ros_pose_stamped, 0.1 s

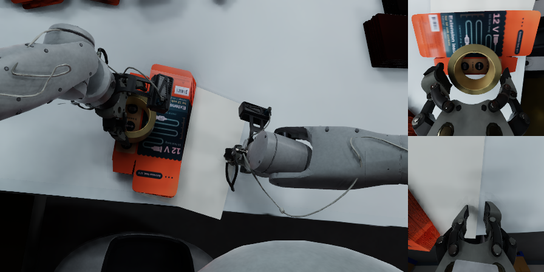R 327 -114 15, 17 -2 -98, -13 -99 0, 35. L 373 157 87, -1 -52 -85, -100 4 -1, 112. Camera 132 226 874, 26 -27 -93, 7 -95 30
right_pose: {position: {x: 0.3273, y: -0.1139, z: 0.0150}, orientation: {x: 0.994, y: -0.064, z: 0.088, w: 0.003}}
right_gripper: {position: 0.0346}
left_pose: {position: {x: 0.3731, y: 0.1575, z: 0.0867}, orientation: {x: 0.667, y: -0.694, z: 0.190, w: 0.191}}
left_gripper: {position: 0.1119}

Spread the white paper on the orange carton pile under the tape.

right_pose: {position: {x: 0.3259, y: -0.1142, z: 0.0102}, orientation: {x: 0.994, y: -0.064, z: 0.086, w: 0.003}}
right_gripper: {position: 0.0336}
left_pose: {position: {x: 0.3732, y: 0.1574, z: 0.0868}, orientation: {x: 0.667, y: -0.694, z: 0.190, w: 0.191}}
left_gripper: {position: 0.0840}
